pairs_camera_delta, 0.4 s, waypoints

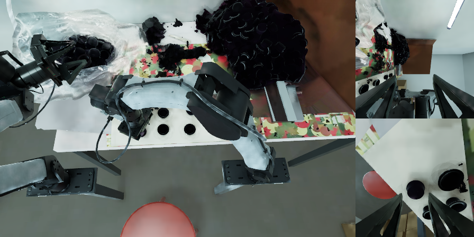R -129 37 729, 1 39 92, 43 -83 35, 51. L -281 -177 593, 84 -50 22, -1 -41 -91, 73. Camera 719, 0 -39 -92

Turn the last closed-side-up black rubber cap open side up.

R: position x=-3 y=+3 z=+11 rotation rx=-0.5 ry=+0.8 rz=-0.4 grip=-1 | L: position x=+0 y=+0 z=+0 grip=+1
